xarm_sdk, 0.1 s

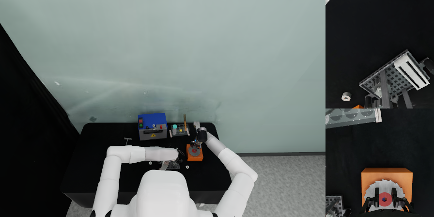R 549 -240 95, 26 0 -97, 3 -100 1, 24. L 440 -89 72, 28 -20 -94, 58 81 0, 40. Camera -103 12 1194, 69 0 -73, 3 -100 2
right.set_servo_cartesian([549.1, -240.0, 95.4, 179.7, -15.0, 1.5])
right.set_gripper_position(299)
left.set_servo_cartesian([439.8, -88.7, 72.4, 179.8, 20.1, 144.4])
left.set_gripper_position(488)

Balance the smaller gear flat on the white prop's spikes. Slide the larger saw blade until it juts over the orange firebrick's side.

right.set_servo_cartesian([549.9, -239.5, 94.6, 179.2, -15.0, 5.5])
right.set_gripper_position(295)
left.set_servo_cartesian([441.2, -88.5, 66.8, 179.7, 20.2, 144.4])
left.set_gripper_position(0)
